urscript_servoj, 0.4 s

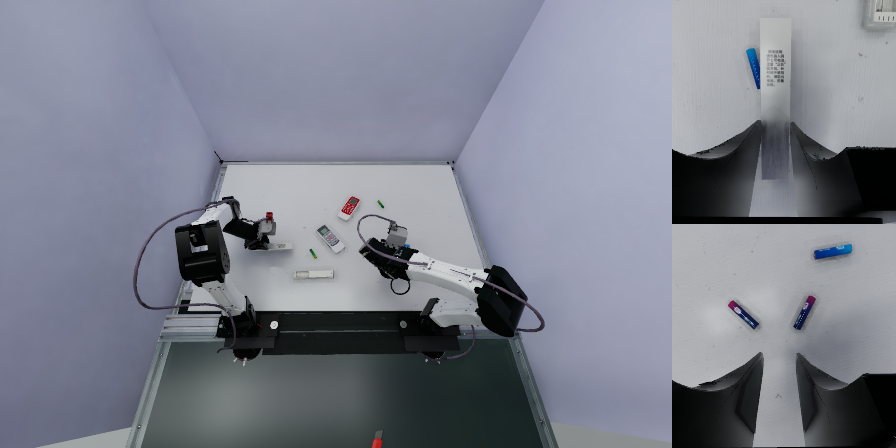R joints 52 72 40 -38 40 62, 215 -173 73, 66 -20 -72, -30 -95 -1, 29. L joints 10 101 63 -61 43 104, 285 271 58, 2 -68 -73, -100 -2 0, 26. Camera -171 21 957, 52 -1 -85, -1 -100 1
servoj([0.9039, 1.2594, 0.6983, -0.6681, 0.7012, 1.0818]) # right
rq_move(178) # right
servoj([0.1825, 1.7555, 1.0966, -1.0657, 0.7523, 1.8086]) # left
rq_move(185) # left

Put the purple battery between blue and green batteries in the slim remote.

servoj([0.7933, 1.4428, 0.8563, -0.8817, 0.7870, 1.4573]) # right
rq_move(181) # right
rq_move(255) # left
